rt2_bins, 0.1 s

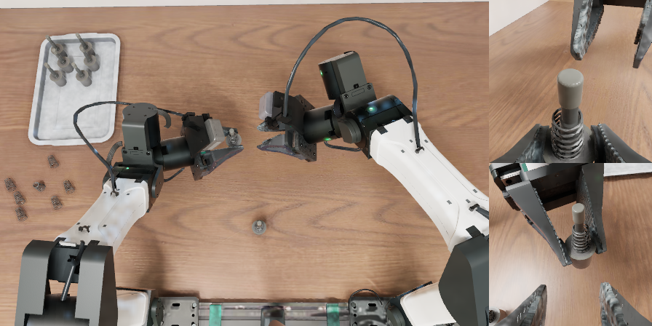R 312 18 195, 3 82 -58, 100 -6 -3, 36. L 320 77 158, 32 -90 -29, -95 -32 -3, 26. Camera 28 39 888, 32 2 -95, 0 -100 -2

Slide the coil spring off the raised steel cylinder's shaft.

0 128 128 128 128 128 128 160 128 129 129 128 128 128 255
